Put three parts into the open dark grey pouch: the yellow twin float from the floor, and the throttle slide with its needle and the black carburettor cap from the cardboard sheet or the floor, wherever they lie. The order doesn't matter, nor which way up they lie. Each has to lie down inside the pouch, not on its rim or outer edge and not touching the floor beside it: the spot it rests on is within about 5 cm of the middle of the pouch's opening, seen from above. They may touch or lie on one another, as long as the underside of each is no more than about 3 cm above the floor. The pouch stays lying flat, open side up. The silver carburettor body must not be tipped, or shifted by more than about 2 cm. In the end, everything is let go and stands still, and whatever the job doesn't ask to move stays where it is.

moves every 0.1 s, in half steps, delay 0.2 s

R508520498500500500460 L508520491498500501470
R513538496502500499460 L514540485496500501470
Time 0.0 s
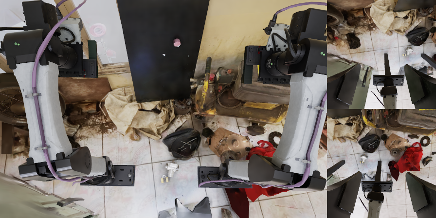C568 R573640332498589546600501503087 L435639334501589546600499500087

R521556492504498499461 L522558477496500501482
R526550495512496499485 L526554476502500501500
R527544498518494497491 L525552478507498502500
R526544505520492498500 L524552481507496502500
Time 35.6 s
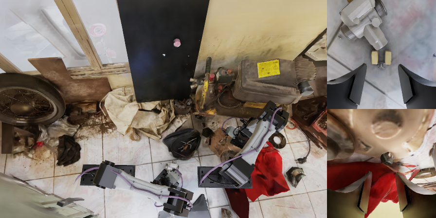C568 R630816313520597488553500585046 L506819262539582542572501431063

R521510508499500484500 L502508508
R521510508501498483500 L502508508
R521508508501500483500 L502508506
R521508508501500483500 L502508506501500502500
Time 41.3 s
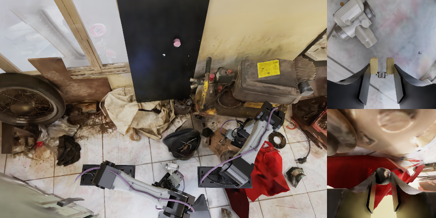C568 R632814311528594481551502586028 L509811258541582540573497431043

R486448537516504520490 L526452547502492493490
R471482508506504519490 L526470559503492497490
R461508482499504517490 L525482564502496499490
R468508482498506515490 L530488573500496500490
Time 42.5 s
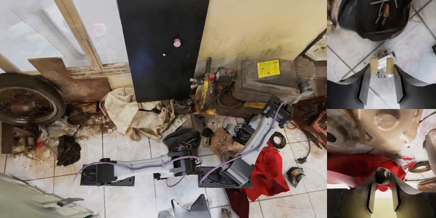C568 R627806315516598488552502585028 L516796289535580550584497446043

L545508568497500505490
L539518570496498507490
R502498501 L533528570495498510490
R503498503 L526538569494496514490
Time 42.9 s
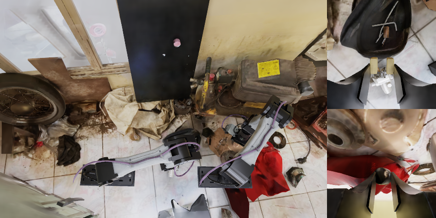C568 R625806314513598488553504585028 L524796301534579552587496450043

R503498503 L515550564490496517490
R503498503 L506556557489496520490
R505498503 L492564544487496520490
R503498503 L476560519487498520490
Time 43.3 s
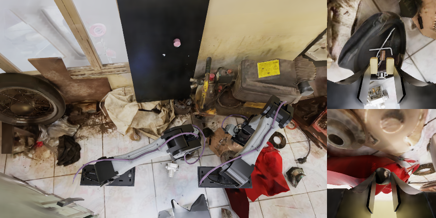C568 R625806314513598487553504585028 L535796316533577555589494455043

R503498503 L476564509489500518490
R503498503 L479564506490500515490
R503498503 L484564509491500513490
R503498503 L482558509491500513490
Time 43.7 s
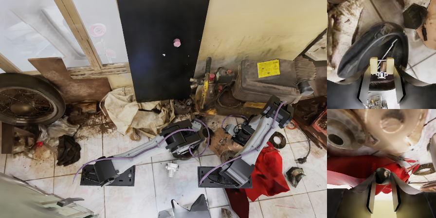C568 R625806314513598487553504585028 L539801323528579555591497458043

R503498503 L478554502491502511490
R503498503 L474554495493502510490
R503498503 L470554490493502510490
R503498503 L469556488493502510490
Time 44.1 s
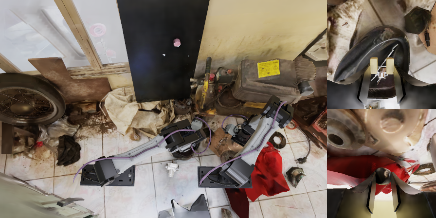C568 R625806314513598487553504585028 L540804325527579554591497459043

R503498503 L474552491492502509490
R503498503 L477550492494502508490
R503498503 L477542492494502508490
R503498503 L477538492494502508490
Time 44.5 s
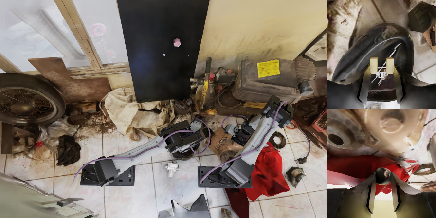C568 R625806314513598487553504585028 L540808325526580554591498459043

R503498503 L474534491494502508490
L477532492493502506490
L477532492493502506490
L477532492493502506490
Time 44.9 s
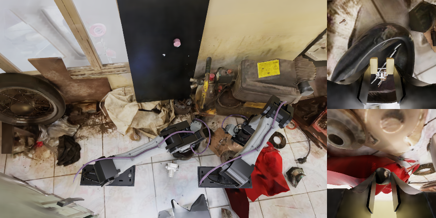C568 R625806314513598487553504585028 L540809325525580554591498459043

L477528492495502506490
L483518492495502506490
L495506497
L504498501
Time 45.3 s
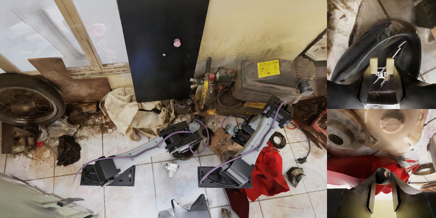C568 R625806314513598487553504585028 L537813324524582552591500459043

L507496504
L505496503
L503498503
L502498501
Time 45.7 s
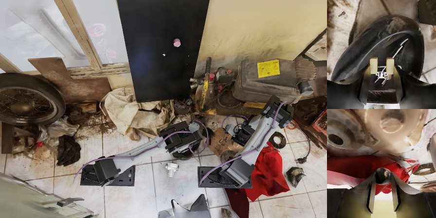C568 R625806314513598487553504585028 L536813324523583551591500458043

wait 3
L510514499
L518528499
L515530496
L499536488501500502490
L489538482
L491538484
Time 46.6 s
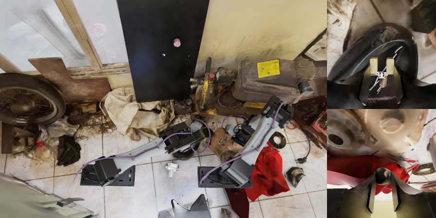C568 R625806314513598487553504585028 L540815326526581552591498458043

L494532487
L499522488
L501518489
L499518488
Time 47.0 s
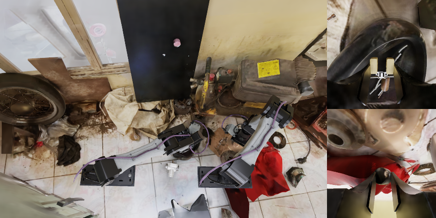C568 R625806314513598487553504585028 L539821325525582552591499458043

L496522487
L494524485
L492520486
L494514487
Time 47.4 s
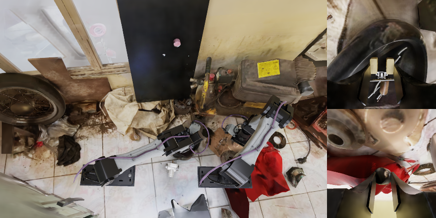C568 R625806314513598487553504585028 L540823326525582552591498458043

L497508488
L499504490
L499504490
L499504488
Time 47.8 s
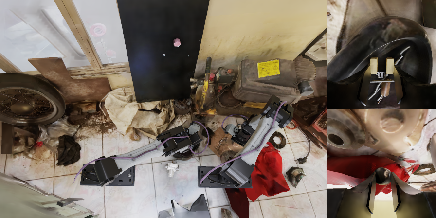C568 R625806314513598487553504585028 L539824325525582552591499458043

L499504488
L497504490
L494504495
L494502502
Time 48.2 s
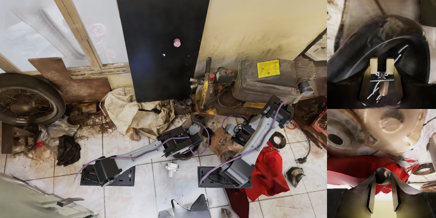C568 R625806314513598488553503585028 L540824324525582551591499458043

L495500504
L497500503
hold
hold
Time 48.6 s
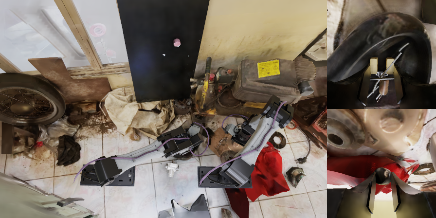C568 R625806314513598488553503585028 L539825324524582552591499458043

hold
L501500502500500500514
L501500502500500500514
L501500502500500500513
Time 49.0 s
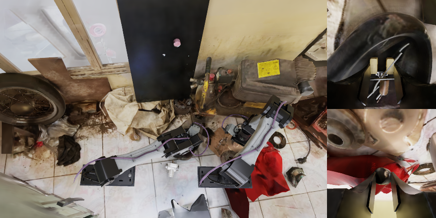C568 R625806314513598488553503585028 L539825324524582552591500459043

hold
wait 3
R513488515503500497490 L522480510501500498500
R525474530507500494490 L542460521504500493500
R529470535508500491490 L548456523505500490500
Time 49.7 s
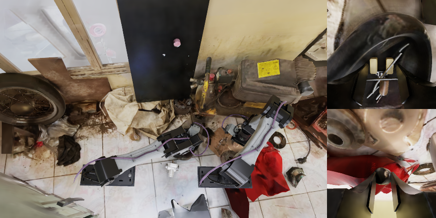C568 R626806314513598488553503585028 L539825324524582552591500459056

R502478527507500496490 L546426522505500490500
R468492511 L544396523505500490500
R455504494 L544394523505500490500
R440508493499498504490 L556380529508500483500
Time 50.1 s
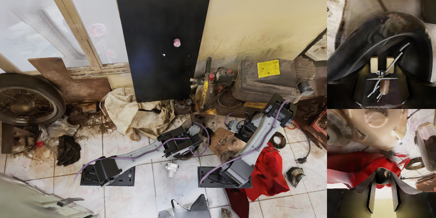C568 R630802319517598492553497585028 L538823323522583551591501459056

R436508496 L556374527510500483500
R440506501503500503490 L539376520506500486500
R435506504 L528376517506500486500
R435506504506502505490 L517378516506500484500
